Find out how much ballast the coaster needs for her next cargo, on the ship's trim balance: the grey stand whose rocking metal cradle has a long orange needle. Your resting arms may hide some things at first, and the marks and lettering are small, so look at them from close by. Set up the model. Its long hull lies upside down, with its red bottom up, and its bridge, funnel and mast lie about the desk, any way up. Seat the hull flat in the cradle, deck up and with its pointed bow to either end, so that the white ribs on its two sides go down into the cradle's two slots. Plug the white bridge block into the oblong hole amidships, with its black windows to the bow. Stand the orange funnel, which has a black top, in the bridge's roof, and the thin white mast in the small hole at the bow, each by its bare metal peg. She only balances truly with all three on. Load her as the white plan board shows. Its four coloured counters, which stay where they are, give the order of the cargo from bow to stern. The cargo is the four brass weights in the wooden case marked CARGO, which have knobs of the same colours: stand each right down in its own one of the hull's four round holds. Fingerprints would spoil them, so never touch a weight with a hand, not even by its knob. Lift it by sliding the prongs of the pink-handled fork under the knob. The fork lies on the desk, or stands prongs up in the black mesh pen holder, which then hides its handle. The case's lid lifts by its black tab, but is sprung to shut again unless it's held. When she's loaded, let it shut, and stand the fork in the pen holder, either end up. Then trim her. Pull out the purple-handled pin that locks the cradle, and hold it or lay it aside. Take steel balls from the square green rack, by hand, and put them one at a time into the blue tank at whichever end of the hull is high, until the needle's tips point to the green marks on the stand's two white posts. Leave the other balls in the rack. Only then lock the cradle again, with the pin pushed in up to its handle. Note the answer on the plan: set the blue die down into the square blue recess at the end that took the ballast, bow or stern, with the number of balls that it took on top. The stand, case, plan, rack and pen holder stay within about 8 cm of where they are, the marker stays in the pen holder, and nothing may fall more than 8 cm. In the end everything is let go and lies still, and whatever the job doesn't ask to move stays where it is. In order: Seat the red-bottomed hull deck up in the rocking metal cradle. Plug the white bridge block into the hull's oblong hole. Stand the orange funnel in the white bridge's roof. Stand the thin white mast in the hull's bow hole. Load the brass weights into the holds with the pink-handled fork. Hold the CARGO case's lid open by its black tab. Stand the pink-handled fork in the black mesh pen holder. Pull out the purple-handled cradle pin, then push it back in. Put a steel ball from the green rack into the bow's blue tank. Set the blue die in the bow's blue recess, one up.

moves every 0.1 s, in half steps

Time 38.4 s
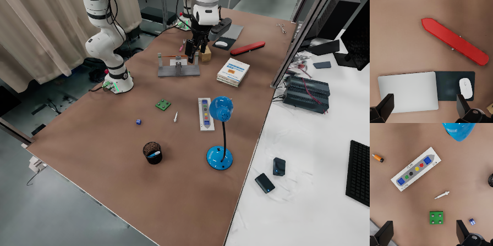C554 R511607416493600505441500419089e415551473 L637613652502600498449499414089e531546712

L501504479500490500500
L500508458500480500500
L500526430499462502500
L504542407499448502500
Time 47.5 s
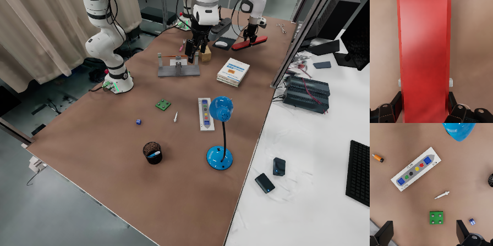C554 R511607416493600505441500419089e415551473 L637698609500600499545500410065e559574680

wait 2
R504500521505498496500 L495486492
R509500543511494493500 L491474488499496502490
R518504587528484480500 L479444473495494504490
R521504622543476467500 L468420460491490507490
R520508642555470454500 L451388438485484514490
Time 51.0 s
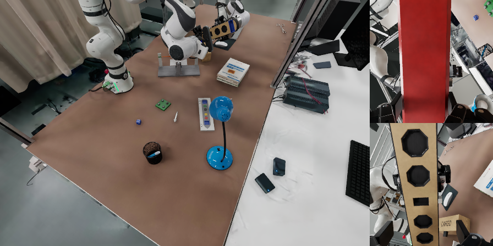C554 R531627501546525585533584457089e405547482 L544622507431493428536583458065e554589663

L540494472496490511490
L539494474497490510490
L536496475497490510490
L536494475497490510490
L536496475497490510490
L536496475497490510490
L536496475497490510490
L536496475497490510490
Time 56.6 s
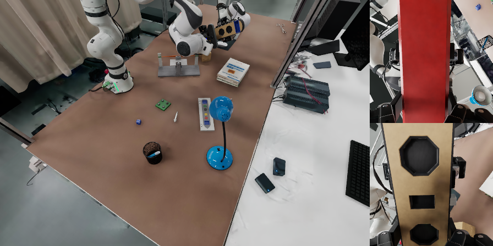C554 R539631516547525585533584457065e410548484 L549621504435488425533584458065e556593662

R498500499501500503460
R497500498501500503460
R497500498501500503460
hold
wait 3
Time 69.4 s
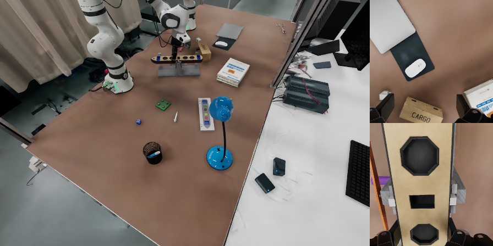C554 R475685532475597499505500400065e404546498 L604614620500600499554500416088e523545709

R495518501
R497512501
R497510501
R497508501
R497508501
R497508501
R497508501
R497508501
R497508501
R497508501
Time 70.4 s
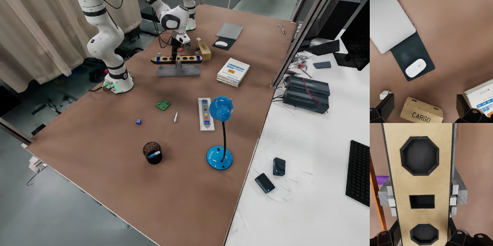C554 R475686532475597498505500400065e405546498 L604614620500600500554500416088e523545709

R497508501
R497508501
R497508501
R497508501
R497508501501500498514
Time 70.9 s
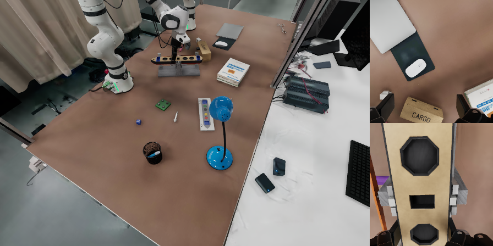C554 R475686532475597498505499400065e404546498 L604614620500600500554500416088e523545709

R497508501501500498514
R497508501501500498514
R492506498501500503507
R486508496
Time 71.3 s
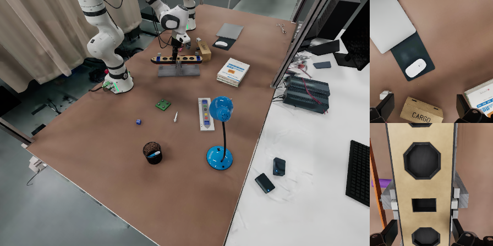C554 R476686533477597499505500400079e404546498 L604614620500600500554500416088e523545709

R486506496
R489506496
R489504496
R489504496
R489504496
R489504496
R489504496
R489504496
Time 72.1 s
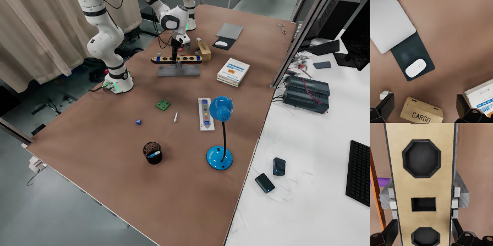C554 R475687533476597499505500400078e405546498 L604614620500600500554500416088e523545709

R490502497
R495500497
R497498498
R497498498
R497498498
R497498498
R497498498
R497498498
R497498498
R497498498
R497498498
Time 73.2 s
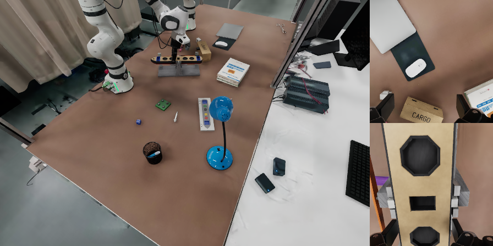C554 R475687532476597499505500400078e405547498 L604614620500600500554500416088e523545709

hold
hold
hold
hold
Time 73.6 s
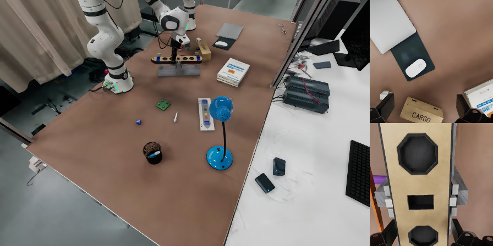C554 R474687532475597499504500400078e405547498 L604614620500600500554500416088e523545709

hold
hold
R505482503 L478502506502508501482
R510468503 L459504510502516501482
R515446502 L422512518504540505486
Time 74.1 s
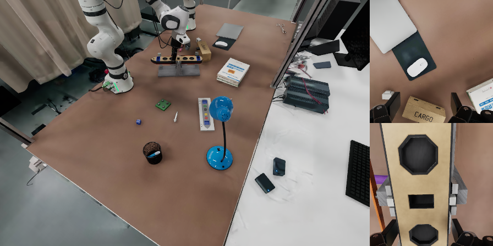C554 R475686532474597499504500400078e404546498 L601614620499600501550501413072e522545709

R520430502 L391522526507558509500
R518426501 L368540531505576515500
R515430502 L358554532503586518500
R511446502 L356576535502594520500
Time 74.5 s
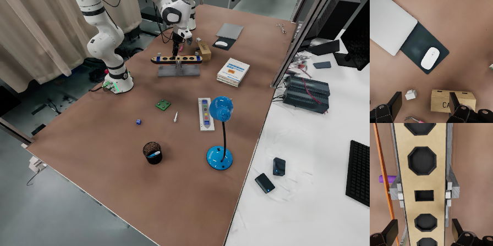C554 R477677532474597499504500400078e400546499 L584619624494600507515508401070e514544713

R506460501 L357592536501596522500
R502476501 L362612536500592523500
R500486500 L368626533496588523500
R499492502 L380640529493578524500
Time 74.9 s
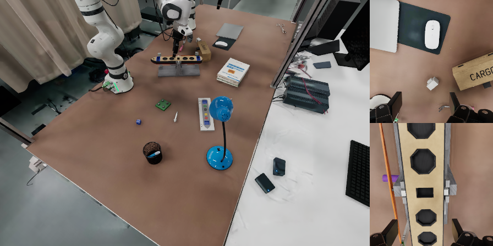C554 R478673532475597498504499400078e398545500 L564634629488598515469511406070e508544716

R499494502 L389648527491572523500
R499494502 L401650525490560520500
R499494502 L410648523491550515500
R499494502 L423636519490538513500
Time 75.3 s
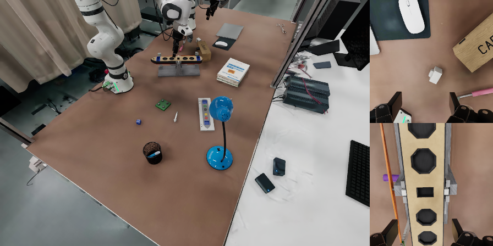C554 R478673532475597499504500400078e398545500 L550656634484597519441506419070e507544717

R500494500 L433626514491530511500
R500496500 L448610509492520509500
R500496500 L456598504492516509500
L466580498493510508500
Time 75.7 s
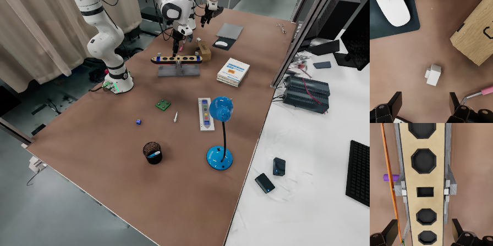C554 R478673532475597499504500400078e397545500 L543669637483596520433504426070e507544716

L471564494493508508500
L477548491491506507500
L481538489492504505500
L486526489492502505500
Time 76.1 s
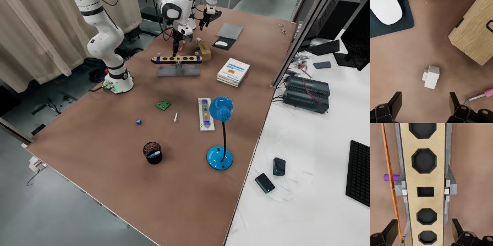C554 R478673532475597499505500400078e397545500 L541677638483596520431503428070e509544714

L487520490494502506500
L488514488494500506500
L488514488495500504500
L491512488493500503500
L491512488493500503500
L491512488495500504500
L490512489495500504500
L490512489495500504500
L490512489495500504500
L490512489495500504500
L490512489495500504500
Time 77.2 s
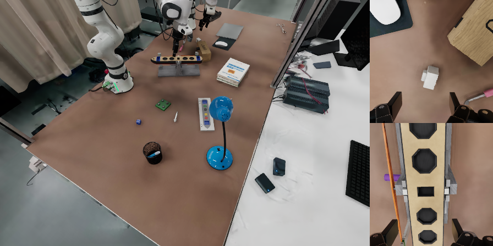C554 R478672532475597499505500400078e397545501 L540677637483596520431502428070e510544713

L492512490495500504500
L494510494
L498506496
hold
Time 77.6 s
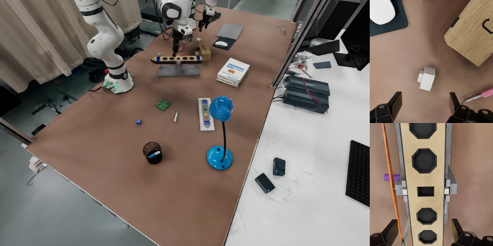C554 R478672532475597499505500400078e397545501 L539679636481596519430500428070e510544712

hold
hold
hold
L495500501498514496500
L487502502497528493500
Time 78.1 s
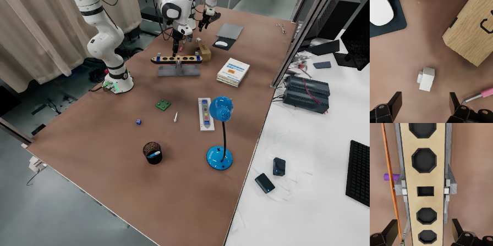C554 R478673532475597499505500400078e397545501 L539679636481597518430500429070e510544712

L477504503499552486500
L475504506501570479500
L473502507505582475500
L474502508508588475500
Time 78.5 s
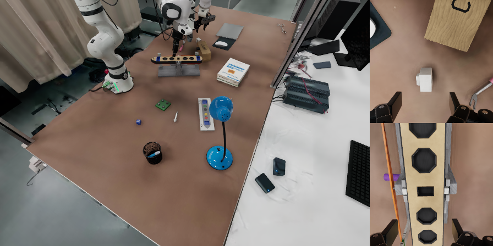C554 R478673532475597499505500400078e397545501 L533681635495597523410505458070e509544712

L478502510513592475500
L483504509517594475500
L486506508521592477500
L486510508527592479500
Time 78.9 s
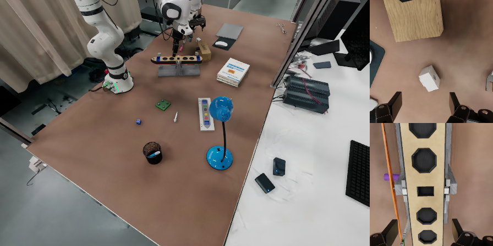C554 R478673532475597499505500400078e397545501 L529682636517595526402517504070e506544711

L484516507535590481500
L484520507542588481500
L485522505547584484500
L485524498550580483500
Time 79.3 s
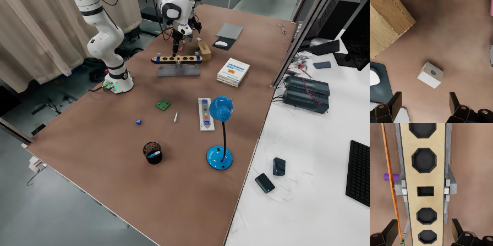C554 R478673532475597499505500400078e397545501 L526685638536588530413520546070e507545707

L487526495550572486500
L489530491550566486500
L492534490547554488500
L494534490541544490500
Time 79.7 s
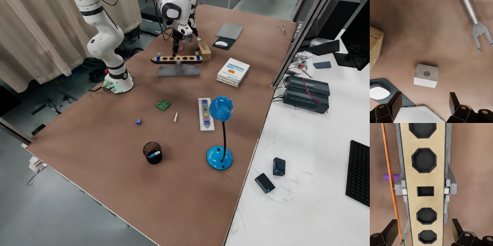C554 R478673532475597499505500400078e397545501 L523690640553578533437510577070e512548695

L498532487533532492500
L501526487526524492500
L508512484516516493500
L510500483509510493500
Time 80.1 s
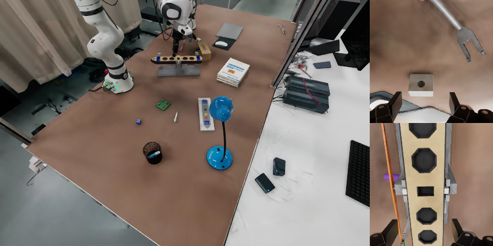C554 R478673532475597499505500400078e397545501 L520697641558573536448499586070e516553683

L514490480504506493500
L516484481501504491500
L517482482501504491500
L517482482501502491500
L516482484501502491500
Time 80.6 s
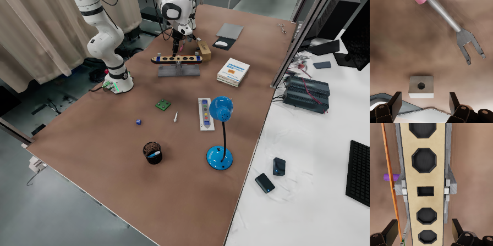C554 R478673532475597499505500400078e397545501 L520698641558573536449498586070e516554682

L515482483500502493500
L515484483500502493500
L515484486500502493500
L515484486500502493500
L515484486500502493500
L515484486500502493500
L515484486500502493500
L513486487500502493500
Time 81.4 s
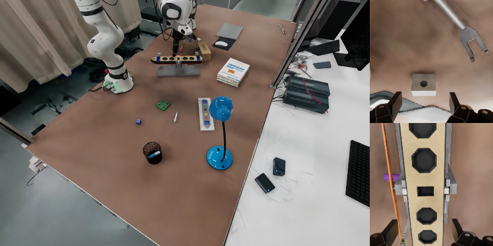C554 R478673532475597499505500400078e397545501 L521696640560572536449499586070e516554682

L509490489
L504494493
L501498498
hold
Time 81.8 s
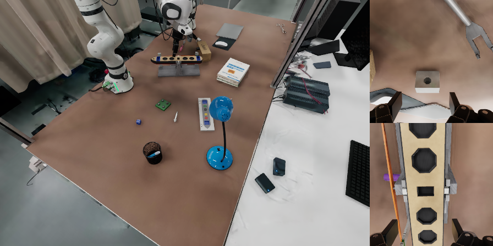C554 R478673532475597499505500400078e397545501 L522695639561571536450500586070e516554682

hold
L510512506
L523524512
L536540522
L545552529500496500500
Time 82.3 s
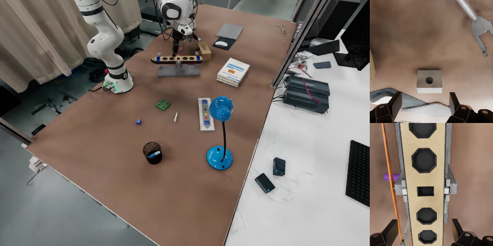C554 R478673532475597499505500400078e397545501 L525697639562570535451499587070e517555681

L540556531499494502500
L532554528496494502500
L525548524495494504500
L520542521493496503500
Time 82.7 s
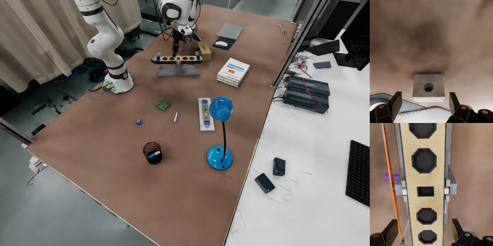C554 R478673532475597499505500400078e397545501 L531703643562569537450498587070e521557678

L517536519493496503500
L513532517495498501500
L508524514495498501500
L501518510493498503500
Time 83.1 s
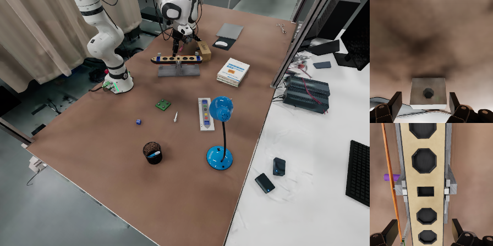C554 R478673532475597499505500400078e397545501 L534706644562569537450498587070e522558676

L498514508493496503500
L499512506493496503500
L499510506493496503500
L499510506493496503500
L499510506495498504500
L499510506495498504500
L498510508496498502500
L498510508496498502500
L498510508496498502500
L499510506495498501500
L499510506495498501500
L499508506496498502500
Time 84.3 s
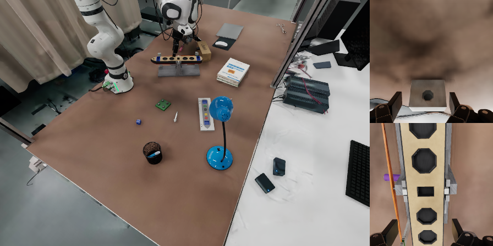C554 R478673532475597499505500400078e397545501 L534707644562569537450499587070e522559676

L499508506496498502500
L499508506496496502500
L499508506496496502500
L499508506496496502500
L497508505496498502500
L497508505496498502500
L499506506
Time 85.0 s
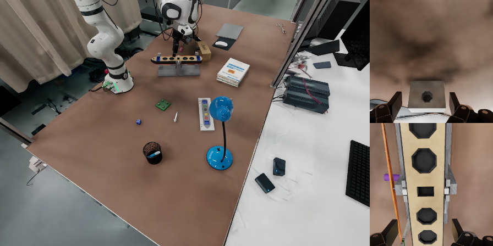C554 R478673532475597499505500400078e397545501 L534707645562570537450499586070e523559676

L500506504
L500504504
L501504503
L501504503
L501504503
L501504503
L501504503
L501504503
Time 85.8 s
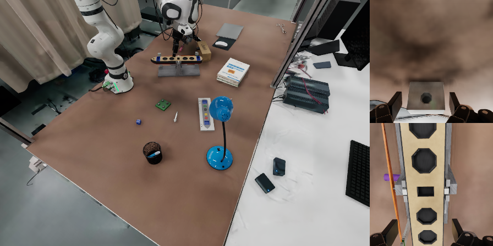C554 R478673532475597499505500400078e397545501 L534708645561570537449499586070e523559676

hold
hold
hold
L500498500499500502460
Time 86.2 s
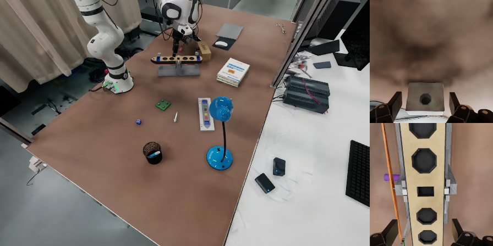C554 R478673532475597499505500400078e397545501 L534708645561570537449499586069e523559676

L500498500500500500460
L500498500500500500460
L500496500500500500460
L500496500500500500460
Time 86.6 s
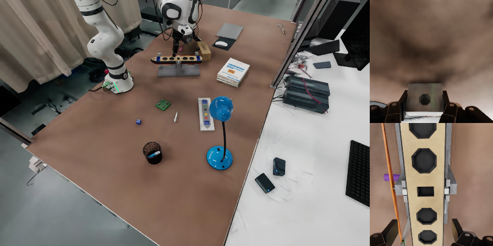C554 R478673532475597499505500400078e397545501 L534708645561571537449499586049e523559676

L500496500500500500460
L500496500500500500460
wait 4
L500476500
L500456500
L500436500
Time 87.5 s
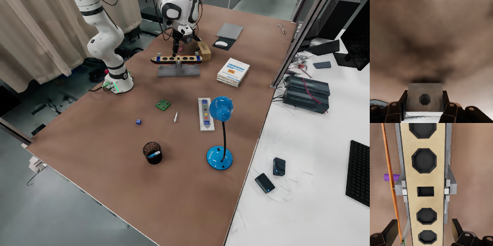C554 R478673532475597499505500400078e397545501 L533707645560571537448500586049e522558678

L501420503
L501424505
L504432509
L504452512
